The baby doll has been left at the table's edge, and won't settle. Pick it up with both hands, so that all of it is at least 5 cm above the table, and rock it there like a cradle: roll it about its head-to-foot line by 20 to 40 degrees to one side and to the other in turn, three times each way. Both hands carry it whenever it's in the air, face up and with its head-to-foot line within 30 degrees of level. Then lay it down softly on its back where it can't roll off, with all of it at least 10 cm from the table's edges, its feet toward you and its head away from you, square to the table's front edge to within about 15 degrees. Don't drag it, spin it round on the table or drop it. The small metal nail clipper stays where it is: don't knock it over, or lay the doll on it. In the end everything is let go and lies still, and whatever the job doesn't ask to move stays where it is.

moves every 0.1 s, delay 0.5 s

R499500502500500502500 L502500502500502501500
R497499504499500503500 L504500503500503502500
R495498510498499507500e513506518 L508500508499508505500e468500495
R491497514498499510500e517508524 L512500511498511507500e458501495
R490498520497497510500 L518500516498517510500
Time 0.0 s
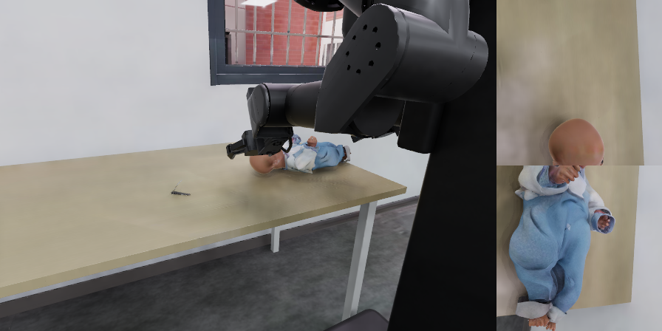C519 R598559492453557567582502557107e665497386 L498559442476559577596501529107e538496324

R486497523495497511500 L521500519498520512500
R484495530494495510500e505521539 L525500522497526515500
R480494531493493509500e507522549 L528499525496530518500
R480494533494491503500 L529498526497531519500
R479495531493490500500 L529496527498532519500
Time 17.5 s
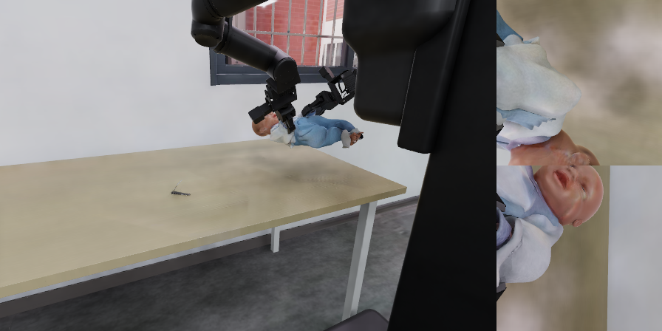C519 R561547542439565546574525562062e656512465 L536552517521576562457450576062e474468434

R478499472483500514490 L492476488486502512490
R484496480488500510490 L496482494490501508490
R488495485491500508490 L499488497493501506490
R495496495497499504490 L503498503499501501490
R500496503502499500490 L506504507504501498490
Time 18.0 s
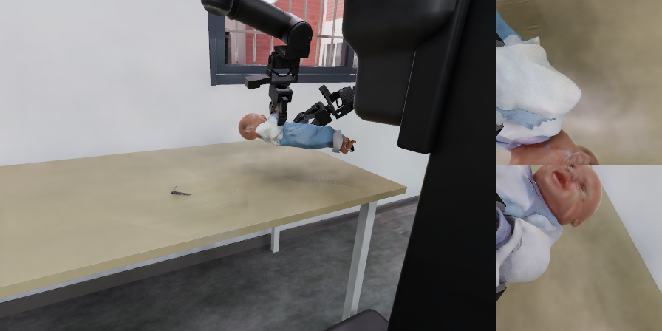C519 R548555524420556521559568542062e650518456 L524543500494596526470474592062e480450443

R507495513509499496490 L510512513510501493490
R511494519514499493490 L513517517514501490490
R516491525518498489490 L518521522518500487490
R518488528520498487490 L521522526520500484490
R519481531523498485490 L524519531523500482490
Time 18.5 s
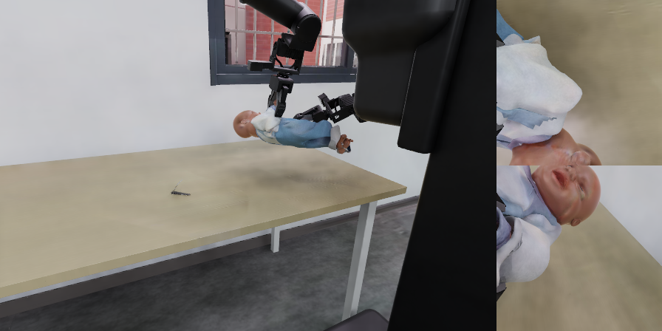C519 R545556519415550515552579531062e648520454 L522538498484598514473482595062e486444447

R519478530524497484490 L525517532524500482490
R517474527523497485490 L526511533524500483490
R515473523522498485490 L525508531523500483490
R510474517519498487490 L522504527520500485490
R507477512516498489490 L519501523517500487490
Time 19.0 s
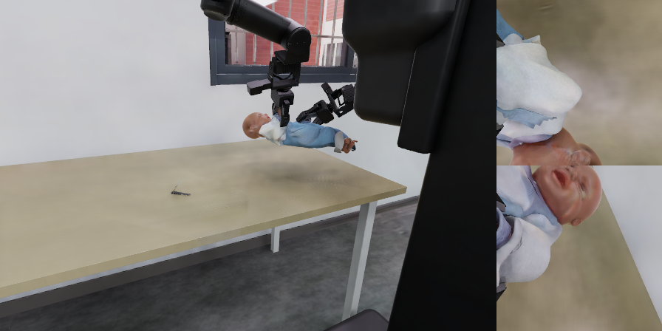C519 R556552535429561534568550553062e653516460 L531548510507589546467458585062e478458441

R503483506512498492490 L514498517512500490490
R500489502508498495490 L510497511508500493490
R496498496501498500490 L504497503503500498490
R493504492497498503490 L500496497499500501490
R488513486491498507490 L493496488492500506490
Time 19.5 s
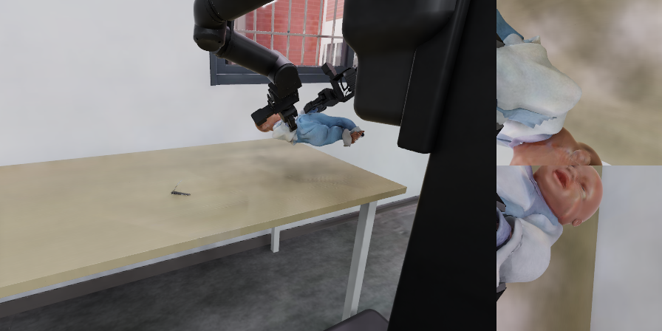C519 R566541549444562556576511564062e659510466 L541551524526563574454441566062e474473434

R485519481486499510490 L488495482488501509490
R480522474482500514490 L484491477484501512490
R477523470479500516490 L482488473481501514490
R474520465476499518490 L481482473480501515490
R472516464476500519490 L481477474479502516490
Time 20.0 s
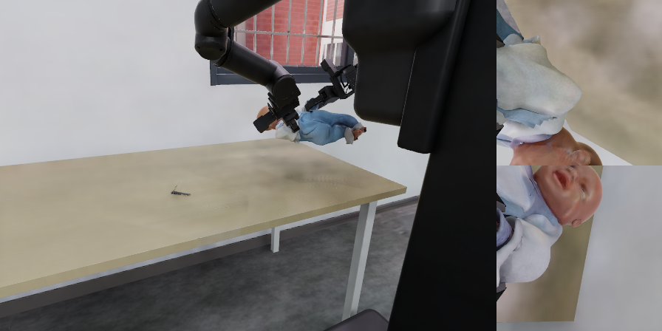C519 R566539549446561558575504565062e660509467 L542552525528558576451440563061e475477432

R471511463476500519490e479516480 L482474476479502516490
R471506462476500519490 L484472478480501516490
R474501467479500516490 L488474484483501514490
R477498472483500514490 L491477489486502512490
R483495480488499511490 L495483495490502509490
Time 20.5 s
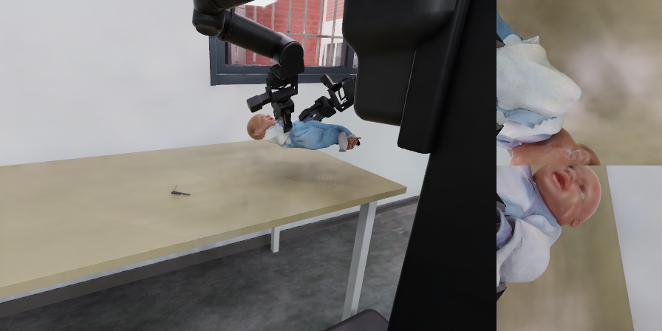C519 R556552535431563536570544557062e655515461 L531550509510587549464458583061e475462437

R487495484491499509490 L499488498493501506490
R492495491495499505490 L501494501497501503490
R494495494498499503490e501499501 L502498502
R495495495 L502500503
R495495495 L502500503
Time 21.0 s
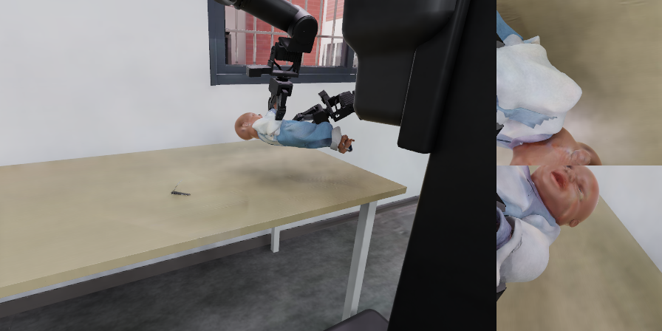C519 R545556520416552516554577534063e647520453 L522539498486598516473481594061e484445446

R495494495 L502500503
R495494495 L502500503
R495494495 L502500503
R495494496 L502500503
R495494496 L502500503
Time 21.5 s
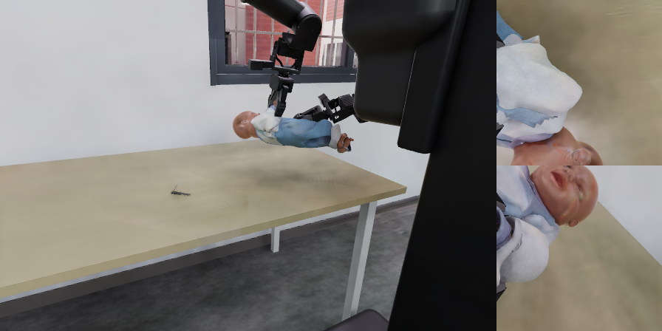C519 R544556518414549514551581529063e646521453 L522537497482598511474485595061e488441448

R495494495 L502500503
R495494495 L502500503
R495494496 L502500503
R495494496 L502500503
R498495499502499501490 L504503505503501498490
R500495503504499499490 L506506507506501497490
R505494510508499496490 L509511512510501494490
R509493515512498495490 L512515516512501491490
R512491520515500493490 L513517522515502489490
R512490521516502491490 L512517524516504488490
R510488517515507491490 L507515526516509488490
R508488512514510492490 L504513527514512489490
R503493502509513495490 L498511523510516492490
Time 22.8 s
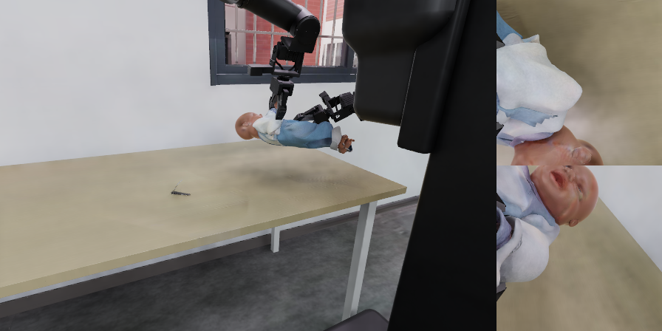C519 R547556523417553519556575535063e648520453 L524540500488597521474477594061e485445446

R498498496506516497490 L494510521507518494490
R492508490502517500490 L489514517503519497490
R490514487500517501490 L488517516501519499490
R489522487499515502490e487506477 L491524513500516500490
R489528488499512502490e491503486 L494530510500513500490
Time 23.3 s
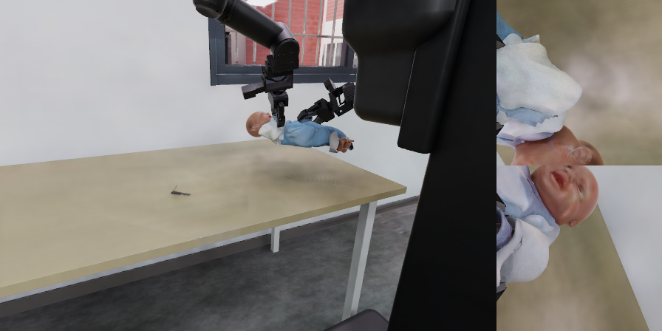C519 R556552536433559546575551543063e651520451 L527547514512588546482457588061e475454439

R491531489500507501490 L498533506499509499490
R492531491500504501490 L500533503499506499490
R493525493e500500504 L503527501499503500490
R494519494e505498511 L503521499
R495512497 L504515500
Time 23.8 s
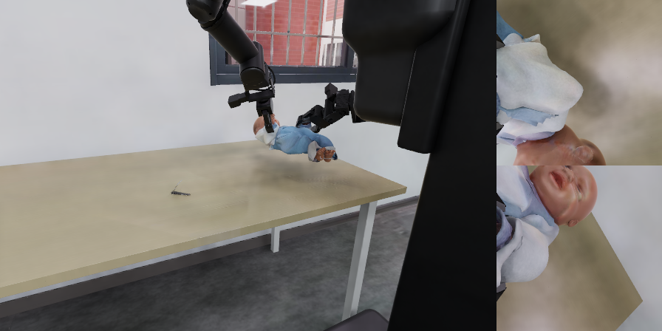C519 R556559534454558567586548518062e644524438 L522555523530585543509453588061e473457437

R495509498 L503512501
R495507498 L503510501
R495505498e504498510 L502508501
R495505497e506498512 L502507500
R496506497 L502509498
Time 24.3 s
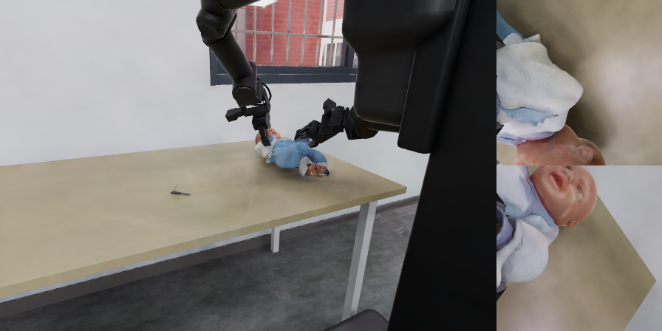C519 R556572532459558570587548511062e642524438 L520569524533586539516454587061e478466439

R496505495 L502508497
R496504494 L502507496
R496504494 L502507496
R496504494 L502506496
R496503494 L502506496
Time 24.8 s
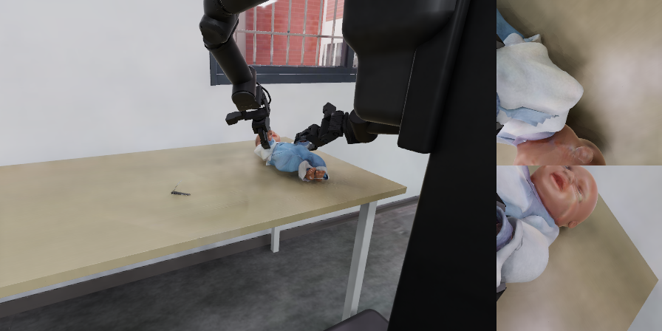C519 R556575534458557571586549512062e643524441 L520572525533585540516453587061e480469440

R496503494 L502506496
R496503494 L502506496
R496503494 L502506496
R496503494 L502506496
R496503494 L502506496
R496503494 L502506496
R496503494 L502506496
R496503494 L502506496
R496503494499498499518 L502506496499500500518
R496503494499498499518 L502506496499500500518
R497503495499499499514 L502506496499500500514
R502502500 L499504497
R503502501 L499504497
R504502502 L498504497
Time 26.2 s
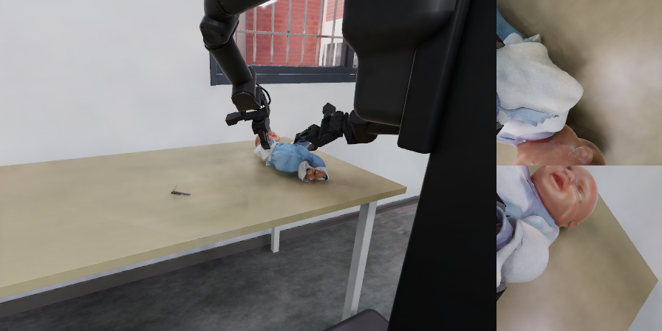C519 R555576534458557571586549512064e643524441 L520572525533585540516453587061e480469440

R504502502 L498503497
R507498497501500499507 L496497495499500500508
R510494492501500499507 L493491492500500500508
R516489484500501499519 L487482489500499501521
R519486479500501498516 L485476486499499501517
R522484476500500498516e530492487 L483470485499499500518
R523482474500500499509e531490486 L482467484500499501510
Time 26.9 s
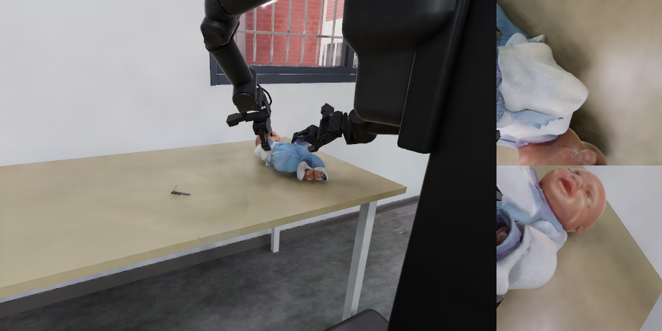C519 R553575531456557569586550513081e645523440 L522572524535585540516453587079e479468439

R520484477501500498505 L483471486500499501505
R517488480 L486475488
R514492488 L488484491
R512496493 L491491493e496487495
R509499498 L495497495e499491499
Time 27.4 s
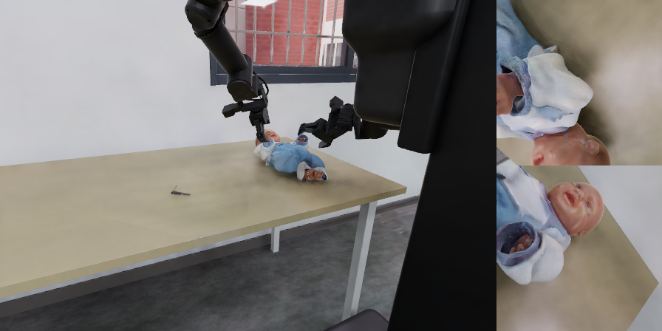C519 R559567522456557569586550513104e653521435 L517561518535585540516453587104e472460435

R506501501 L496500498
R505501503 L498502498
R505501503 L498503498
R505501503 L498503498
R505501503 L498503498
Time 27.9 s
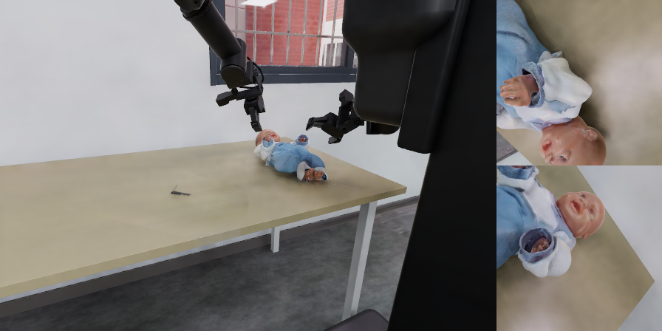C519 R564561513456557569586550514107e661518430 L513551514534585540516453587107e466452429

R504501501 L498503498
R503501500 L498502498
R501501501 L498502498
L499502499
L499502499
L499502499
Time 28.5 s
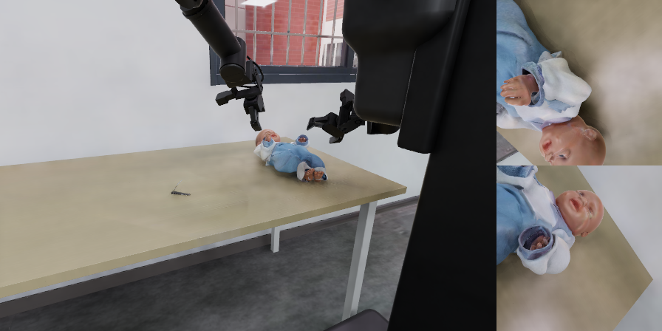C519 R565561514457557569586549513107e662518430 L513551514534585540516453587107e466451429

L498502499
L498502499
L499501499
L499501499
L499501499
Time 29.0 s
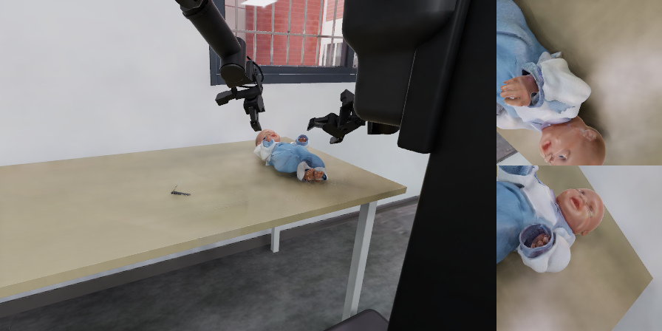C519 R565562513457558569586549513107e662518430 L513551514534585540516453587107e466451429

L499501499
L499501499
L499501499
hold
hold
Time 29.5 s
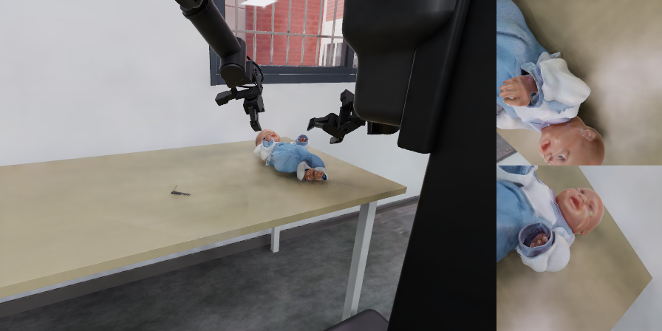C519 R565562514457558570587548513107e662518430 L512551514534585540516453587107e466451429

hold
hold
hold
hold
hold
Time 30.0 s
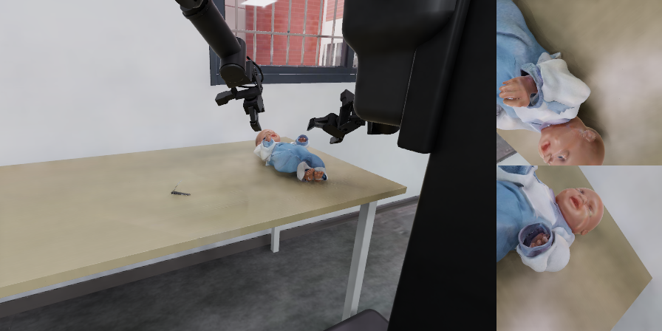C519 R565562514457558570587548513107e662518430 L512551514534585540516453587107e466451429

done
